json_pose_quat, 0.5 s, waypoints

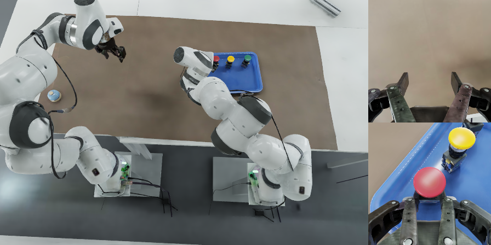R 590 -109 36, 40 -55 -73, -79 -61 1, 34. L 476 393 202, 1 -1 -100, -21 -98 1, 71. Camera -152 28 1127, 33 1 -94, 6 -100 1
{"right": {"position": [0.590, -0.109, 0.036], "rotation": [0.167, 0.836, -0.410, 0.324], "gripper": 0.034}, "left": {"position": [0.476, 0.393, 0.202], "rotation": [0.007, 0.995, -0.104, 0.005], "gripper": 0.071}}

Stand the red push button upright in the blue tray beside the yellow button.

{"right": {"position": [0.591, -0.108, 0.035], "rotation": [0.164, 0.831, -0.417, 0.330], "gripper": 0.000}, "left": {"position": [0.476, 0.392, 0.202], "rotation": [0.007, 0.994, -0.105, 0.005]}}
